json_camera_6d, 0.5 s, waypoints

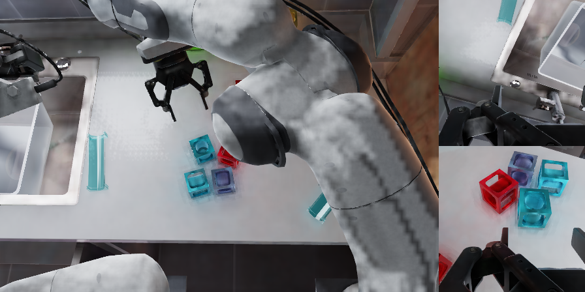R -65 -73 940, 32 90 30, -92 36 -12, 71. L -351 -100 712, -4 11 99, -93 36 -8, 88. Camera 912, -7 -38 -92
{"right": {"position": [-0.065, -0.073, 0.940], "rotation": [0.215, 0.239, -0.947, -0.924, 0.365, -0.118], "gripper": 0.071}, "left": {"position": [-0.351, -0.100, 0.712], "rotation": [0.368, 0.926, -0.086, -0.929, 0.362, -0.082], "gripper": 0.088}}

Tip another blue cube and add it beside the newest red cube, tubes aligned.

{"right": {"position": [-0.066, -0.067, 0.947], "rotation": [0.169, 0.239, -0.956, -0.931, 0.358, -0.075], "gripper": 0.070}, "left": {"position": [-0.351, -0.100, 0.712], "rotation": [0.368, 0.926, -0.086, -0.929, 0.362, -0.082], "gripper": 0.088}}
